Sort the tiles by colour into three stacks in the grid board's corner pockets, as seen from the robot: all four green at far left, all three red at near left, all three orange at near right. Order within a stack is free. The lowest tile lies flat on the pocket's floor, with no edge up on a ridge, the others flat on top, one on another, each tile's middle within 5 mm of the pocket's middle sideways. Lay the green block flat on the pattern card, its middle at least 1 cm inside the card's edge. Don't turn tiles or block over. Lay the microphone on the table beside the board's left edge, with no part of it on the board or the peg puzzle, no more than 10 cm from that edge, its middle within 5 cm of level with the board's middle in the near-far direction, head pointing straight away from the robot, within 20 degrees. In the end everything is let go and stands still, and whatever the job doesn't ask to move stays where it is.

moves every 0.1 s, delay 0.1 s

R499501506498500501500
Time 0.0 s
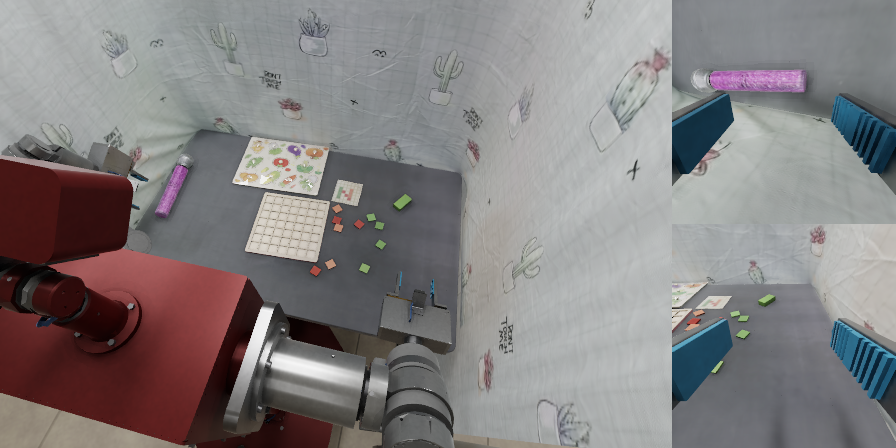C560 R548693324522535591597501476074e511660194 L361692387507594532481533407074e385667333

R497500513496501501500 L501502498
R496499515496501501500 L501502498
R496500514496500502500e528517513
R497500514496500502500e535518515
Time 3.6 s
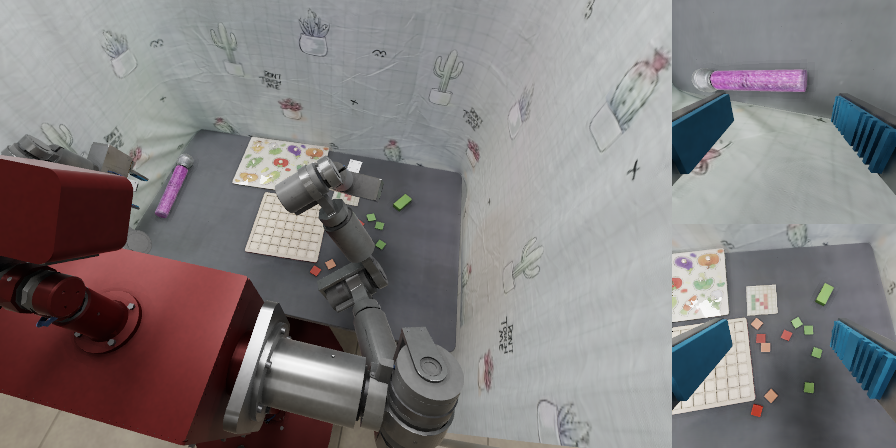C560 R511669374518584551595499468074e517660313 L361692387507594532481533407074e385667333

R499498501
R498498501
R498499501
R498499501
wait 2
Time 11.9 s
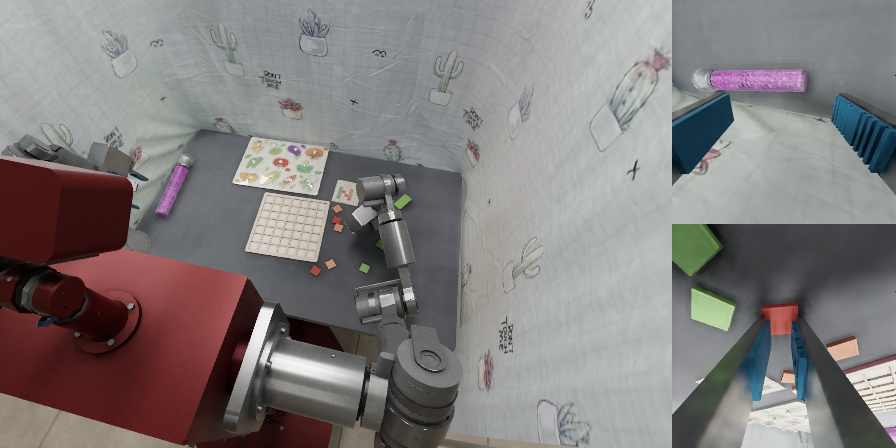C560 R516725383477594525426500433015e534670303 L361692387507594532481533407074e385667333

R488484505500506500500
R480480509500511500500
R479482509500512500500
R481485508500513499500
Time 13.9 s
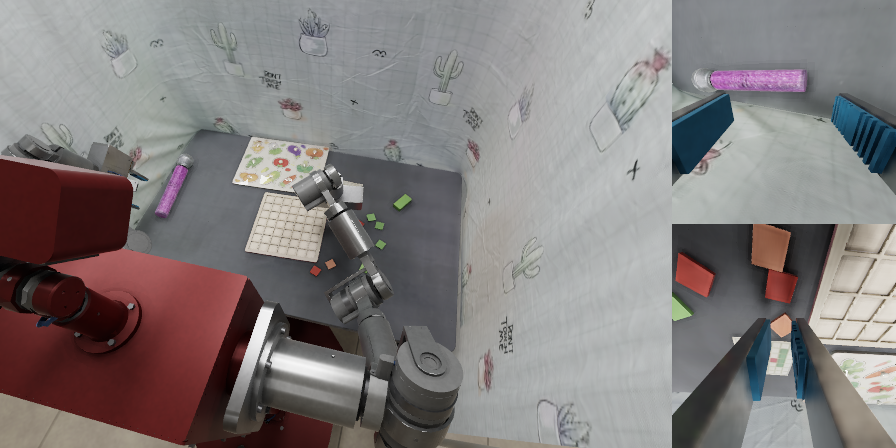C560 R500716390504594533401500511015e519665308 L361692387507594532481533407074e385667333

R498503500500513500500
R499503500500513500500e499494504
R500503499500510500500e504495504
R502503499500506499500
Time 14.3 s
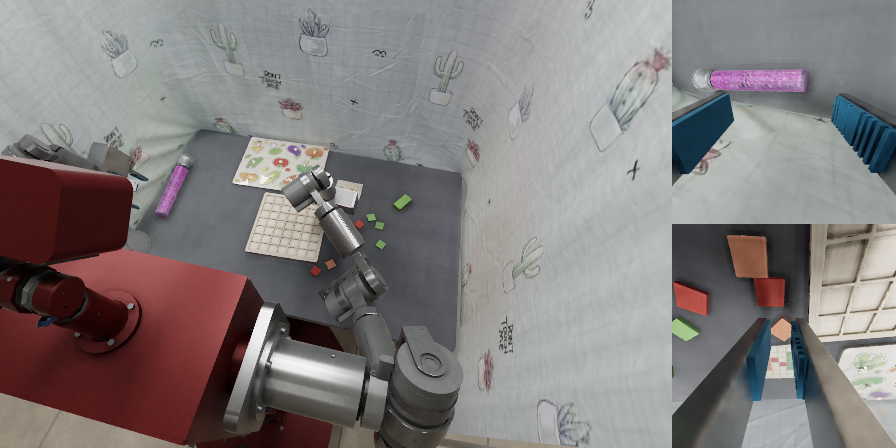C560 R499717389510594532405500530015e516664309 L361692387507594532481533407074e385667333

R501504498500503500500
R501504498
R501503499
R501503499e510498502
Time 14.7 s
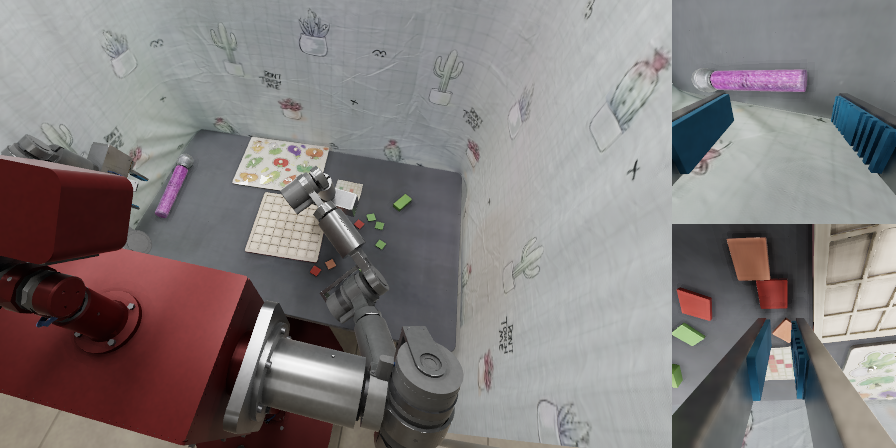C560 R499718389512594532406500534015e517663310 L361692387507594532481533407074e385667333

R501502499e512496504
R501502499
hold
hold
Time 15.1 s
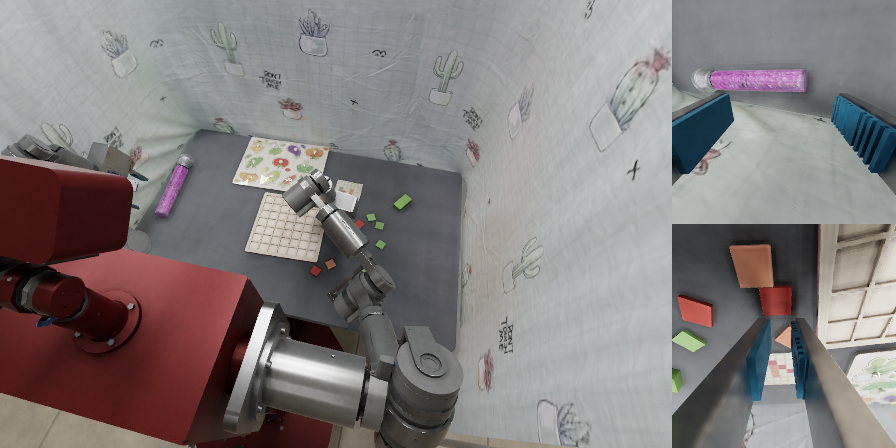C560 R500720388512594531406500534015e520663310 L361692387507594532481533407074e385667333

hold
hold
R499497504500500500523
R498493507500500500523
R499497504500500500506
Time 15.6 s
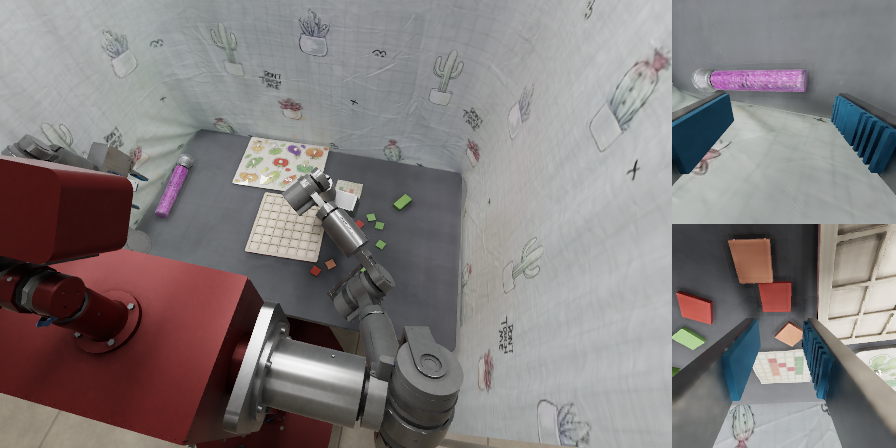C560 R500719389512594531406500535034e520662311 L361692387507594532481533407074e385667333

R500502500
R500504499
R500503499e508498502
R501503499e509497502
